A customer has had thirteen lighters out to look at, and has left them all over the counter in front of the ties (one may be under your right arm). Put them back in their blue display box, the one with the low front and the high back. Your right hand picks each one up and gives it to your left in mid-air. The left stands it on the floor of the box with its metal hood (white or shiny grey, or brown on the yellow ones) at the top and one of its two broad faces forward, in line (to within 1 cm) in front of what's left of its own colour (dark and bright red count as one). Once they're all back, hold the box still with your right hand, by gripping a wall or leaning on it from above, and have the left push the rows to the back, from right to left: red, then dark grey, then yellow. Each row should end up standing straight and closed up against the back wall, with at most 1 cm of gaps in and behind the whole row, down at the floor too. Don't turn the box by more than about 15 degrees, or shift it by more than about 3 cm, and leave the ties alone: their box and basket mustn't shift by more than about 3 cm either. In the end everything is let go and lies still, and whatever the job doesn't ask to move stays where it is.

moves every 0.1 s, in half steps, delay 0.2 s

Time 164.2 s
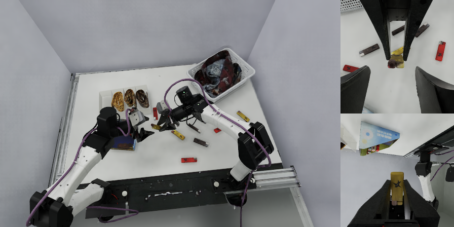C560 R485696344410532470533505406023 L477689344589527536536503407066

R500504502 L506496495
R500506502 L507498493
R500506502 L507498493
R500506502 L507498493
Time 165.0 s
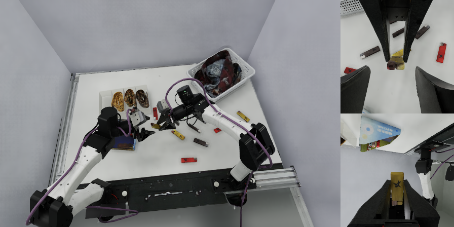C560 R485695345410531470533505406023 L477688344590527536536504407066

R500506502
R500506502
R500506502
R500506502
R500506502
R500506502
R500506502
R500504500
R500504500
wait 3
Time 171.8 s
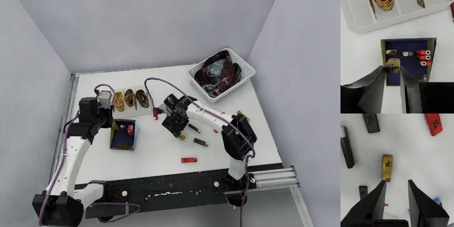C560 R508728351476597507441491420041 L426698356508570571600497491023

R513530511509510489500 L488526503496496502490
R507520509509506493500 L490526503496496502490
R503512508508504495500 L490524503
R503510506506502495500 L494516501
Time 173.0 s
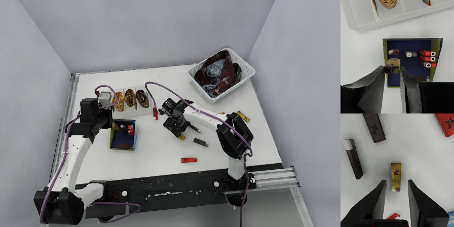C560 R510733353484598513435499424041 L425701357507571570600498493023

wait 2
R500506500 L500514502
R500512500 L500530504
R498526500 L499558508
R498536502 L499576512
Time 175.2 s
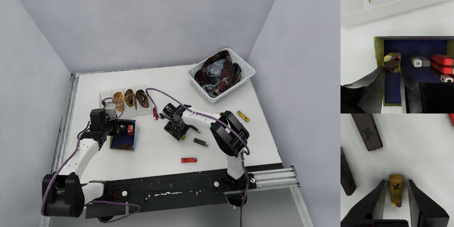C560 R511743353485598512434499424041 L424724358505571570600499494022

R494502505
R494502505
R494502505502500504471 L500504500498500500514
R494502505502500504471 L500508498496500500508
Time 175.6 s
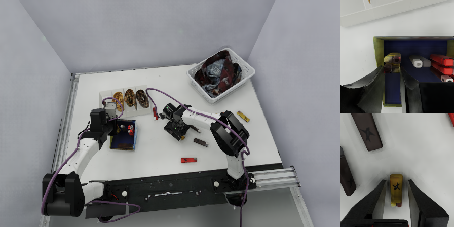C560 R511743353485598512434499424041 L424724358505572570600499494022

R494502503502500504479 L500508498496500500506
R494502501500500504490 L500504498
R494502501500500504490
R494502501500500504490
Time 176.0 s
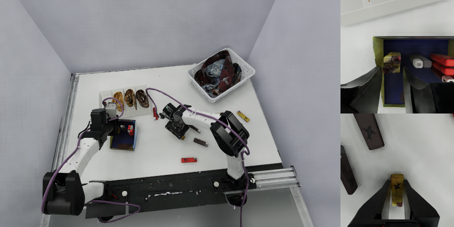C560 R511743353486598513434500425023 L424725358505572569600499494030

R494482501 L502482502504500498500
R492464501 L502466502512500499500
R484428501499494510490 L504440504520500498500
R476392498497488518490 L504414504530502499500
R454372496497472538490 L528412504529516494500
R436366493497458554490 L554422503525530492500
R423374486500440572490 L597428496521556488536
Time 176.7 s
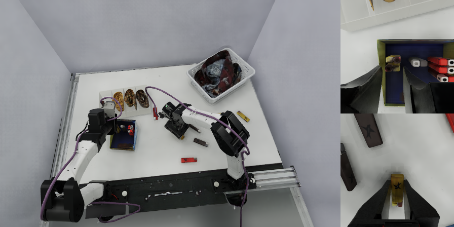C560 R508737353481598510437496423023 L424716358505564577600499494030

R413382485503428585490 L633420491523580486536
R405376484514418597490 L661394473532600483527
R401366480523412606490 L674370458540614479500
R414358471533410609490 L672360434544618478500
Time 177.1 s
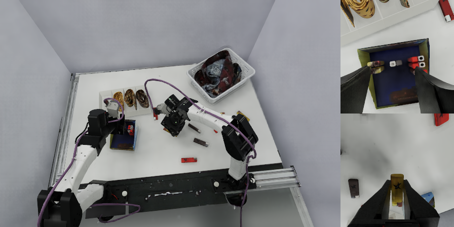C560 R498725351449586500463478410023 L438710357531557576594494467066

R422348469539412610490 L666360414546620478500
R440354469542422600490 L640376405542608479500
R454360468543430590490 L621390402540598481500
R470386471534448569490 L592426427529572486500
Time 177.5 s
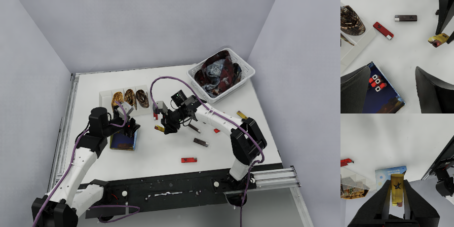C560 R489711348419556483508482402023 L461694350572538558564495423066

R482410476526462550490 L576454452523552490500
R491434483517476534490 L562476479519532494500
R497448488512484523490 L554490499514520495500
R501456490509490517490 L538494505510512495500
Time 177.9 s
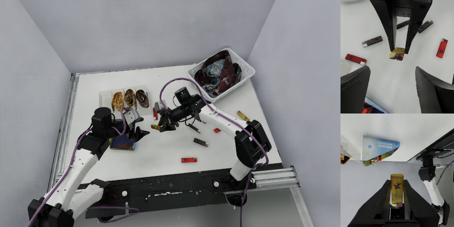C560 R485702346412538473529498404023 L473688343588529538540500408066

R503460490507492515490 L522496506508506497500
R505462490505492512490 L508494505506502499500
R505462492505494512490 L502496500
R505464492505494510490
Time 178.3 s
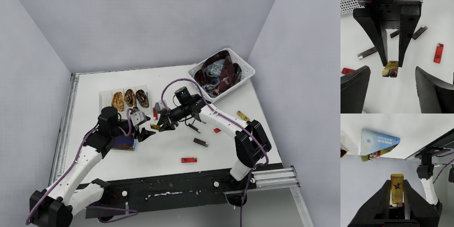C560 R484701346411536471531500405023 L478687343590526535536503407066

R502474494503496506490
R500488496
hold
hold
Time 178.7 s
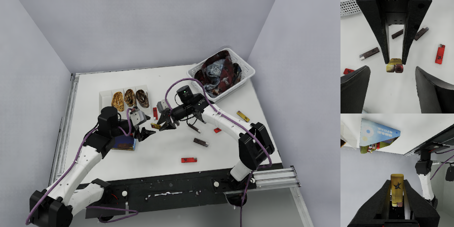C560 R485696345410532470533505406023 L478687344590526535536504407066

hold
R498502504
R498502504
R498500506
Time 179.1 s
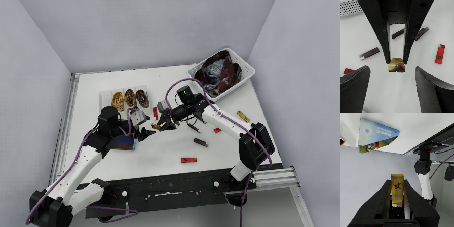C560 R485696344410532469534504406023 L478687344590526535536504407066

R496500506
R498502504
R498506504
R500508502
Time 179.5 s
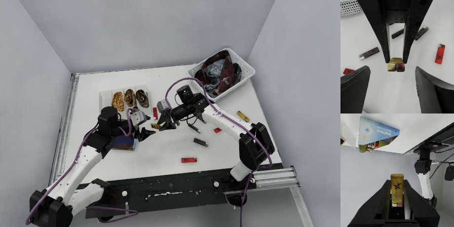C560 R485695345410532469534505406023 L478688344590526535536503407066

R500508502
R500504502
hold
hold
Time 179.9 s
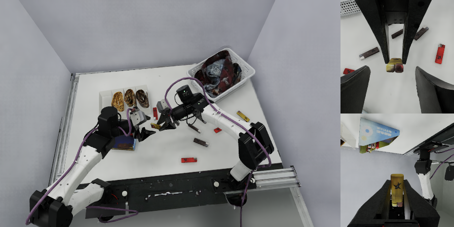C560 R485696345410532469534504406023 L478688344590526535536503407066

L500500498500502500460
L500500498500502500460
L500500500500500500460
L500500500500500500484
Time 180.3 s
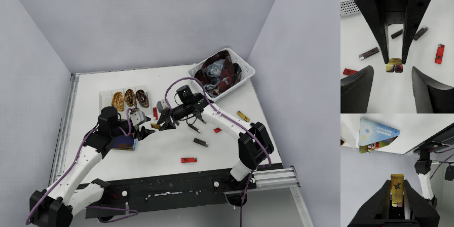C560 R485696345410532469534504406023 L478687343590526535535503406028

L500500502500498500489
L498500504500498500490
L498500504500498500490
L498500504500498500491
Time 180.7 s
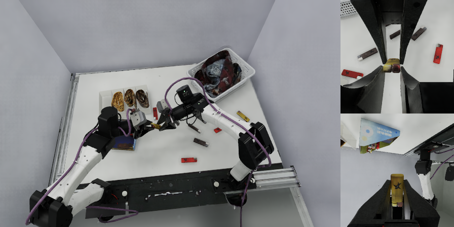C560 R485696345410532470533504406023 L478688343590526534534503406023

R500500500500500500519
R500500500500500500519
R500500500500500500516
hold
hold
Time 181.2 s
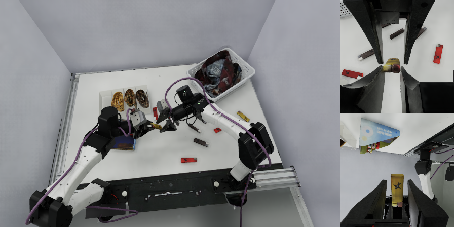C560 R485696345410532470533504406040 L478688343590526534534503406023

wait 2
R510498503
R521494508
R539486513 L498500504500496500490
R551478514 L493500507498494502490
R542476507 L468506525490476505490
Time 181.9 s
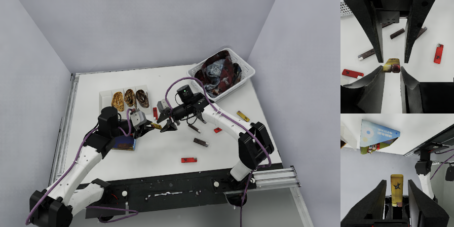C560 R487696346410533471532504405040 L478688343590526534535503406023

R529478494498494504500 L442512543481460510490
R512498499491502491500 L399520560467434515490
R505514512486512481500 L370522567456416518490
R502540546479532460500 L341518557452400522490
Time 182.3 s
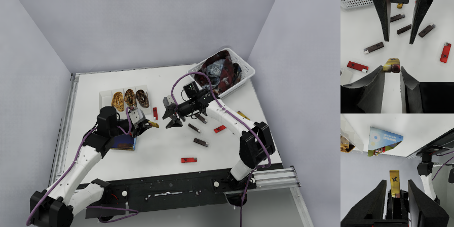C560 R492695349410535473530504405040 L471690348583532546549500413023

R504570569473550440500 L320522543448392524490
R515594586468570423500 L314532515446392526490
R526604593467584415500 L312536494446394526490
R539602592471594413500 L341546479452408522490
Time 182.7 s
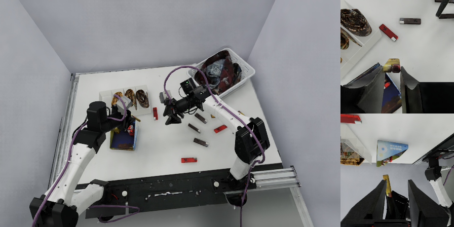C560 R491702360416552485512491401040 L448692356548551571585493447023

R546596592477600414500 L366552473460422519490
R553588585485598420500 L414554477473448514490
R556580575492594427500 L447548488481466508490
R552578554499578442500 L475540492488482503490
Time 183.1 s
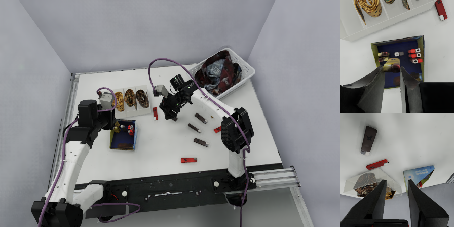C560 R494717375441580508466484407040 L427697354513567573599497486023

R545574540502562454500 L486532495490490501490
R532560521504540472500 L492516497494492500490
R519548512505526484500 L496506502498494500490
R508530505505514492500 L496506502
